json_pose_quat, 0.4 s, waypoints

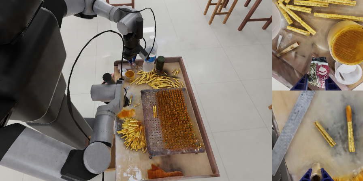R 263 77 32, 7 37 -93, 98 -18 0, 12. L 322 333 95, 5 -5 -100, -64 -77 0, 22. Camera 356 -321 825, -1 53 -85, 100 2 0
{"right": {"position": [0.263, 0.077, 0.032], "rotation": [0.120, -0.754, -0.629, -0.147], "gripper": 0.012}, "left": {"position": [0.322, 0.333, 0.095], "rotation": [0.014, 0.939, -0.342, 0.033], "gripper": 0.022}}

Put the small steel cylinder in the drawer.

{"right": {"position": [0.251, 0.048, 0.099], "rotation": [0.121, -0.754, -0.629, -0.146], "gripper": 0.001}, "left": {"gripper": 0.000}}
